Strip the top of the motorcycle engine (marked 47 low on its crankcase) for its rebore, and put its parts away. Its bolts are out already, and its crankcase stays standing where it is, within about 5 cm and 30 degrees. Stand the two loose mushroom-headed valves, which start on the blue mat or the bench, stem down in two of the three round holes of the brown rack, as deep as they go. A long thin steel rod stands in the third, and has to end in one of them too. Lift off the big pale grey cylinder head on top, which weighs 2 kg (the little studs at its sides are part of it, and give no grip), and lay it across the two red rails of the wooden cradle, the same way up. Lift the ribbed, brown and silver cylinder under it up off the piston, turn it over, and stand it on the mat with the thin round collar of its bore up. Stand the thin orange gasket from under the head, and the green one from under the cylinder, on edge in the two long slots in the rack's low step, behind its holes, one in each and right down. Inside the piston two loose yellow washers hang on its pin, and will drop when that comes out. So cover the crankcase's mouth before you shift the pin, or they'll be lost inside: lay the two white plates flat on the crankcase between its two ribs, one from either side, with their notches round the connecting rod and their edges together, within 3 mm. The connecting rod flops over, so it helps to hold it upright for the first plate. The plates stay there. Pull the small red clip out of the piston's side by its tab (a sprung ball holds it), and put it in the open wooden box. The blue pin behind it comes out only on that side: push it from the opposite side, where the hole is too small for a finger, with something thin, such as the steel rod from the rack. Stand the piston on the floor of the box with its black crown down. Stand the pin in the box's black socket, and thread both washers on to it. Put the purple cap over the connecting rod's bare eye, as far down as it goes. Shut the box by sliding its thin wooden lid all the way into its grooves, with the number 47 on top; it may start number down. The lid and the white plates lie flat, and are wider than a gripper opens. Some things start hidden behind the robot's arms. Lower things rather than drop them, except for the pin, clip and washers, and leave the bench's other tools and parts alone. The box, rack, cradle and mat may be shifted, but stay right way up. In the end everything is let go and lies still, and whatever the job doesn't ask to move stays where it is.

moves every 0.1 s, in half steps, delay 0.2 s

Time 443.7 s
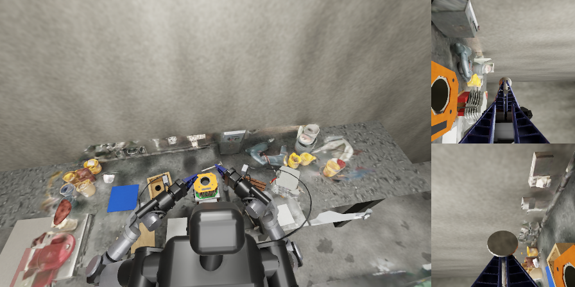C551 R494723391436501577501600499007e574759294 L473723374570499572499400500024e382736276

R506476500 L414500491500524504513e481278535
R502492500 L412498491500528506512e503372512
L426500494500526506507e506446506
R500496500 L458500501502512504500
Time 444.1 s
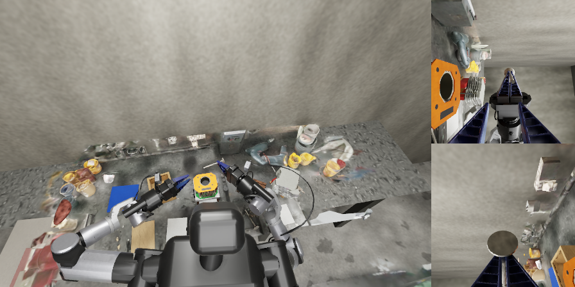C551 R496717391436501577501600500007e576758297 L464722373577498563497400500038e369697282

L472498504502508500512
L474496498500512498512
L472496502500508500507
L478496502500506500500
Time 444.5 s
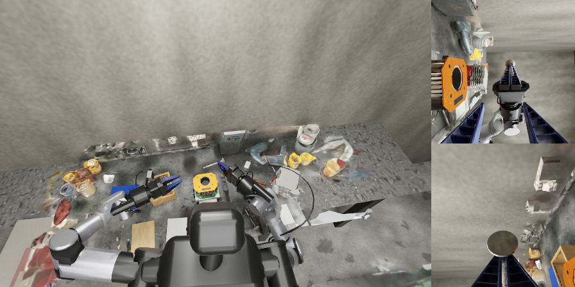C551 R496717391436501577501600500007e576758297 L453722371586500551500400500052e370690283

L482496501500506500500
L486496501502506500500
L490498501
L490498501500504498500
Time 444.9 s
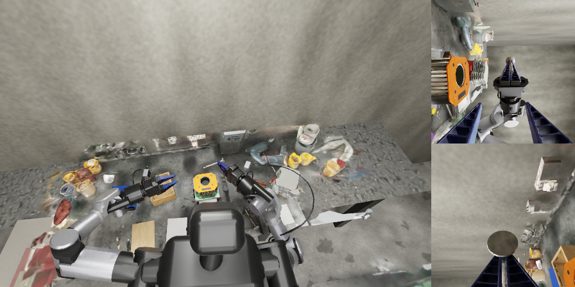C551 R496717391436501577501600500007e576758298 L449722371588500547500400500056e370691283

L492498499
L492496501500504500500
L492496501
L496496504
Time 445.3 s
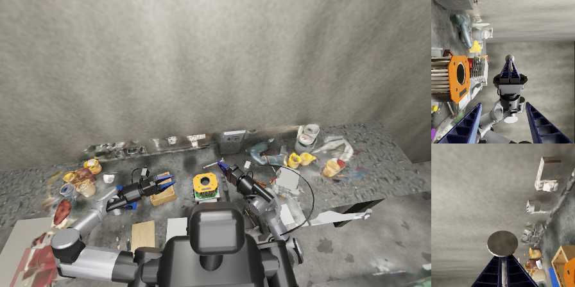C551 R496717391436501577501600500007e576758298 L446722370590500544500400500056e370692284

hold
hold
hold
R510506505502504498494e504500494
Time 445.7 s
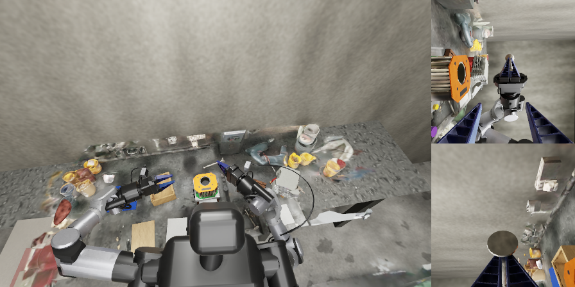C551 R496717391436501577501600500007e576757297 L445722370590500543500400500056e370692284

R539520515503512490494e520496481
R578546524504522480494e539490465
R618560531509530469494e556482446
R644568526511534457494e572470433
R659564515514536445494e578454424
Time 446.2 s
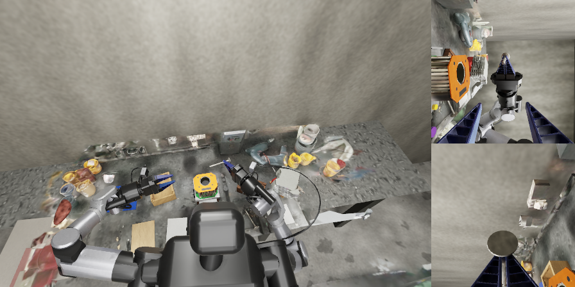C551 R508722395445504584512599503007e582755292 L445721370590500543500400500056e370692285

R660558501517532437494e581440420
R648548486518524431494e579424420
R627538472516514423494e574410426
R593530461514502421494e565398435
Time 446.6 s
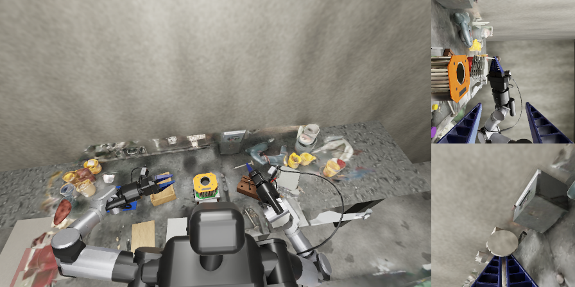C551 R536733399468509594546588508007e595748280 L445721371590500543500400500056e370692285

R562526457512492421494e556390448
R530532454508482424494e545390465
R504536452506474430494e534394481
R486542451501470438494e525404492
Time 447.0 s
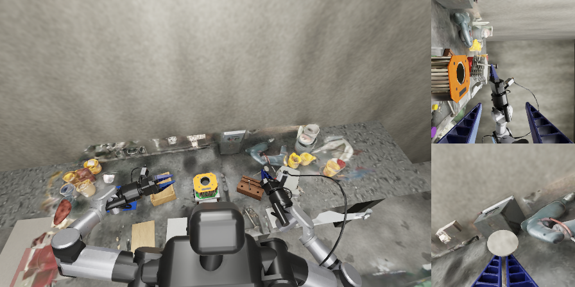C551 R558739392477512597587548515007e609727266 L445721371590500543500400500056e370692285

R474546452498470450494e516418503
R471542458497472460494e511434509
R477538464496478472494e505452508
R486522477497486484494e504472506
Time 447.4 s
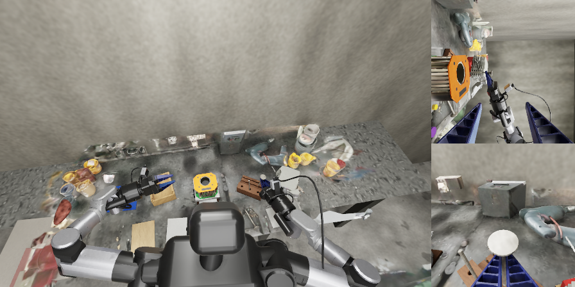C551 R555747382464523590593501537007e615706265 L445721371590500543500400500056e370692285

R495512490496494494494e502490502
R500504498
hold
hold
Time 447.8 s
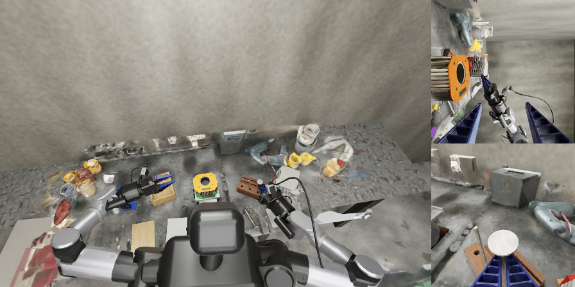C551 R552750378458528586589492545007e616701266 L445721371590500543500400500056e370692285

R502504500
R502504500
hold
hold
hold
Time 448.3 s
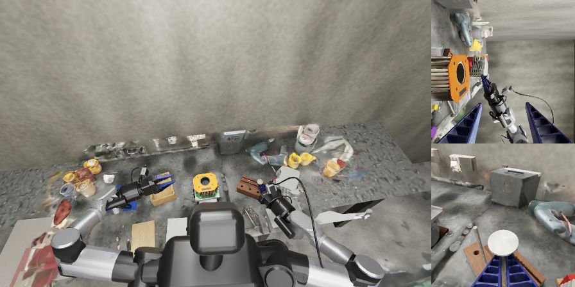C551 R552750378459528586589492545007e616701266 L445721371590500543500400500056e370692285

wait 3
R500506498
R500512496
R500510498
R500510498498500498494
R500512498
R500510498
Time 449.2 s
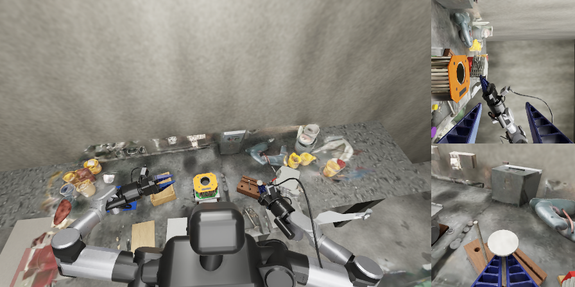C551 R552753377458529586589492545007e616702266 L445721371590500543500400500056e370692285

R502510500
R502512500
R502510500
R502510500
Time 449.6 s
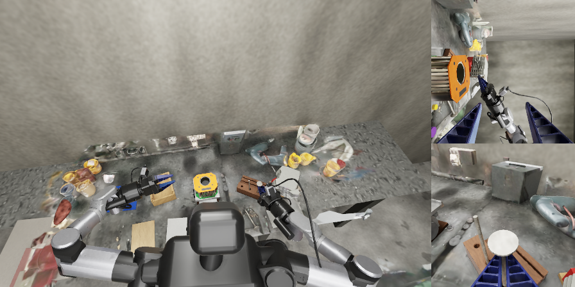C551 R552755377459530586589492545007e616703266 L445721371590500543500400500056e370692285

R502512500
R502510500
R500510500
R500512500
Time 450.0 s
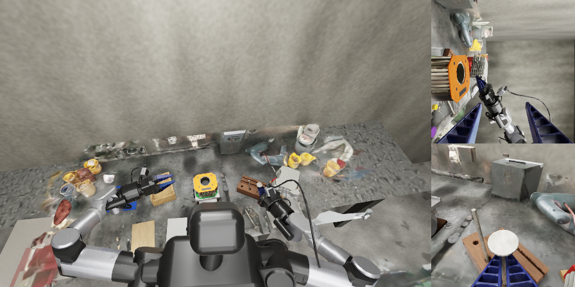C551 R553758377459530586589492545007e615706265 L445721371590500543500400500056e370692285

R500510500
R502510502
R502512502
R502510500
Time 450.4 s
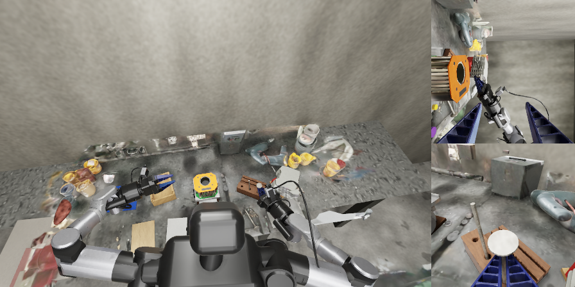C551 R553760377459530586589492545007e615708265 L445721371590500543500400500056e370692285

R500510500
R500512500
R502510500
R502510500
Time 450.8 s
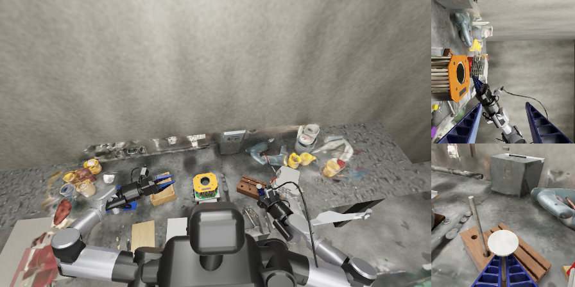C551 R553762377459530586589492545007e615710265 L445721371590500543500400500056e370692285

R502512500
R500510500
R500510502
R502512502
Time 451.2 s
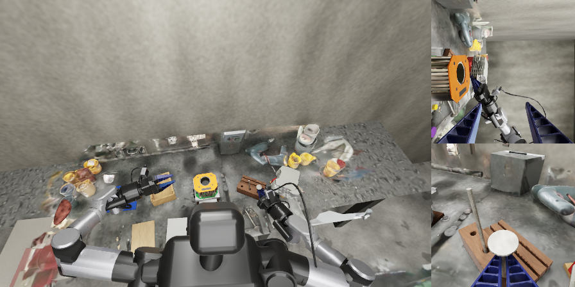C551 R553765377459530586589492545007e614712264 L445721371590500543500400500056e370692285

R502512500
R502512500
R500512500
R502510500
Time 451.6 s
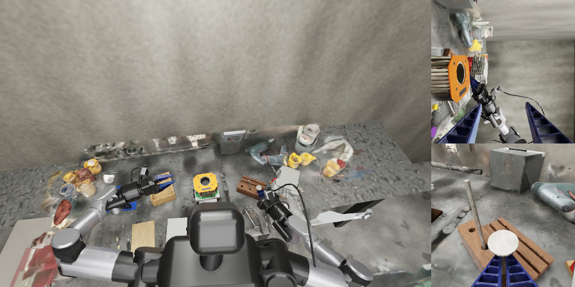C551 R553767377459530586589492545007e613714264 L445721371590500543500400500056e370692285

R500510500
R502512500
R500512500
R500500500
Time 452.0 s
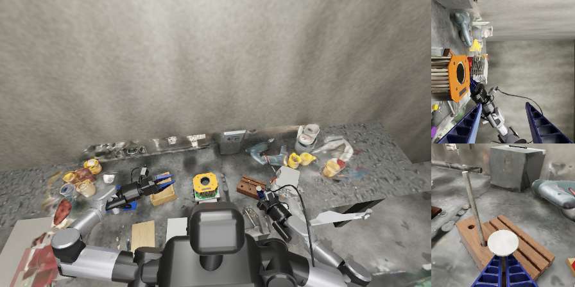C551 R553769377459530586589492545007e613716264 L445721371590500543500400500056e370692285

R500500500500500500494
hold
hold
hold
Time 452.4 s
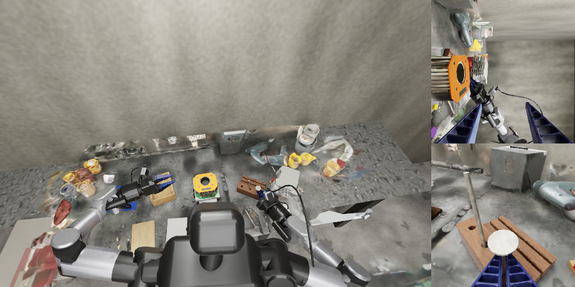C551 R553769377458529586589492546007e613717264 L445721371590500543500400500056e370692285

hold
R502500500500500500516
R502498500500500500516
R512494475500500500513
R520490455
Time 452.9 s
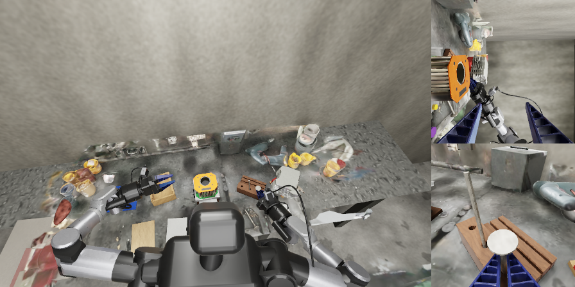C551 R553769377458529586588492546015e612717263 L445721371590500543500400500056e370692285

R522490456
R512492477
R505462486500500500540
R503430486500500500540
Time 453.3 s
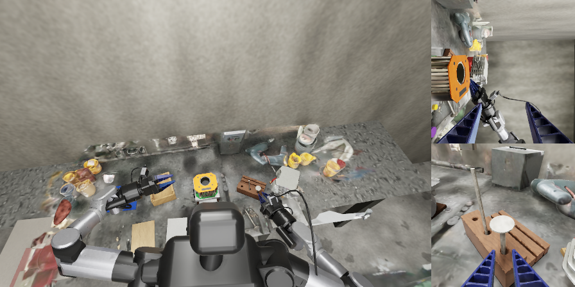C551 R557768371458529586589492546022e611714255 L445721371590500543500400500056e370692285

R501450490502500500540
R498484496502498500527
R498498500500500500515
R500500500500500498505
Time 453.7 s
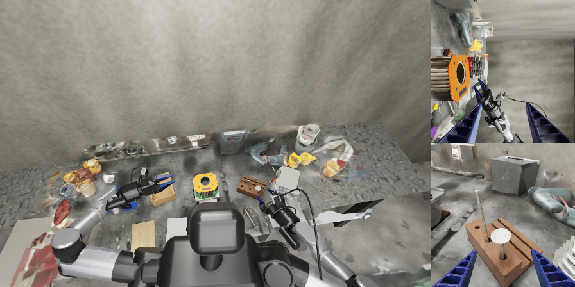C551 R557759368458529586589492546073e611707252 L445721371590500543500400500056e370692285

hold
hold
hold
hold
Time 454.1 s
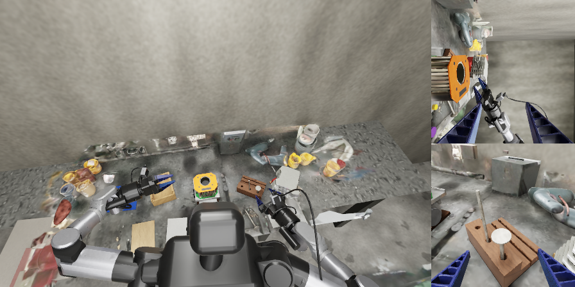C551 R557759368458529586589491546083e611707252 L445721371590500543500400500056e370692285

R494496502502498500500e502500504
R476486504506490498500e501508508
R451474508512480497500e503520516
R429462510520472498500e502530522
R411454507524466496500e502540530
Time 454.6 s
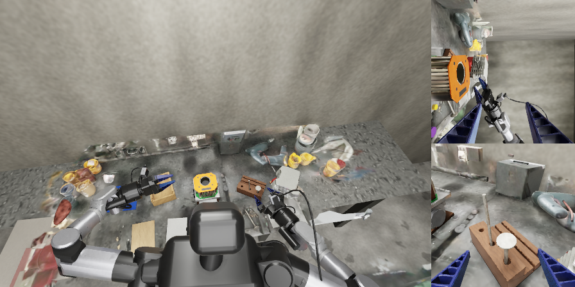C551 R555758369456527585587490548083e612707253 L445721371590500543500400500056e370692285

R396450500529458492500e503542540
R385452489533452487500e500548548
R383460481535450483500e498550556
R382468471538446477500e497548566
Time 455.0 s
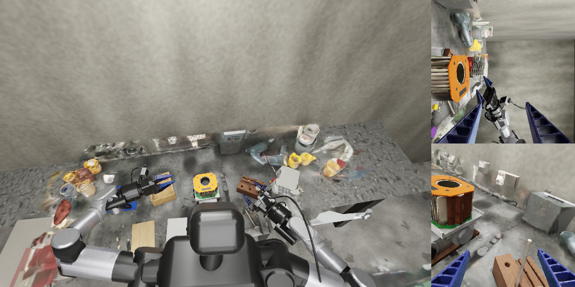C551 R534748369433515573568472568083e612716260 L445721371590500543500400500056e370692285

R386482467538446471500e492544576
R396496466539448465500e489538583
R410510469539452461500e487530587
R426520478539456459500e483522589
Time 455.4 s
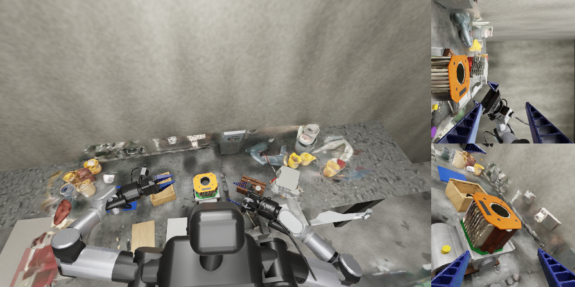C551 R513743363414513549535446576083e611724272 L445721371590500543500400500056e370692285

R441528491540460455500e481514591
R457530507540468453500e477504588
R472528520538474455500e477498582
R482522531535480459500e476492574
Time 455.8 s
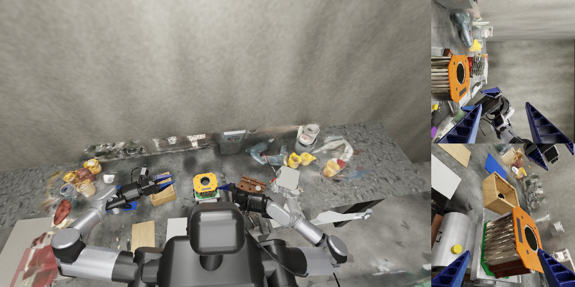C551 R496749359409534524485420558083e607729292 L445721371590500543500400500056e370692285

R491514539533486463500e477488566
R497508540529492466500e479486557
R499502538524496474500e482486545
R500498530520496481500e487488533
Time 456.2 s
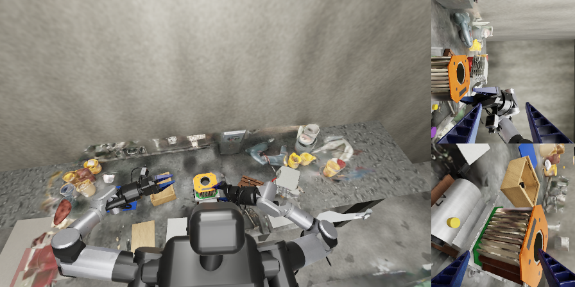C551 R494753365420555524454418533083e603728306 L445721371590500543500400500056e370692285

R501498518511498489500e492492519
R500498506e495496510
hold
hold
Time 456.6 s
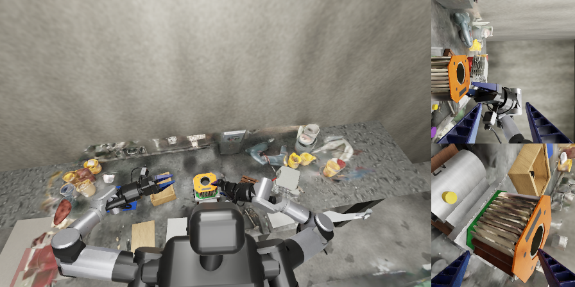C551 R494753371426561530443421522083e600726312 L445721371590500543500400500056e370692285

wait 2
R500504500
R502510500
R504512500
R506514500
R504514502
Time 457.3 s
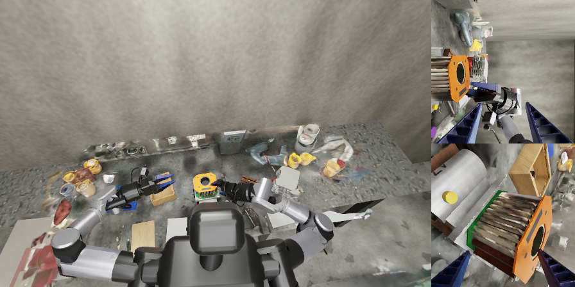C551 R494754371426561530443421522083e600726312 L445721371590500543500400500056e370692285

R504514502
R502514500
R502514500
R500514500
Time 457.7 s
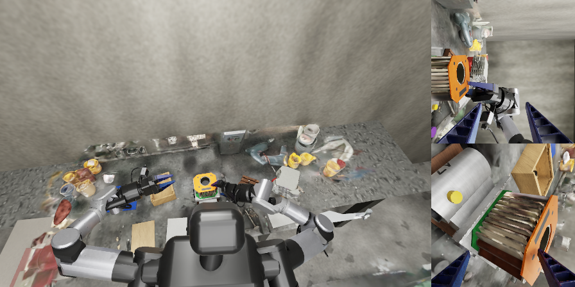C551 R494756371426561530443421522083e600727311 L445721371590500543500400500056e370692285

R500500500
R500500500500500500500
hold
hold
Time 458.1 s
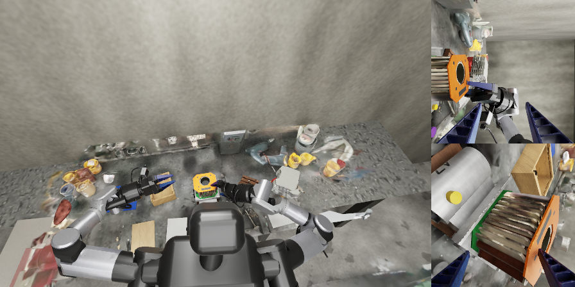C551 R494757371426560530444420521084e600727311 L445721371590500543500400500056e370692285

R500504500
R500504500
R508506501502500504500
R516506503503500508500
R520506506503502510500
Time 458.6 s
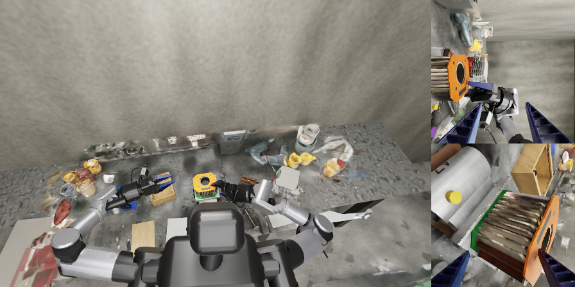C551 R494757371425559530444419520084e601728310 L445721371590500543500400500056e370692285

R519506508503502510500
R514506505502502506500
R513506507500502506500
R515506507501500508500
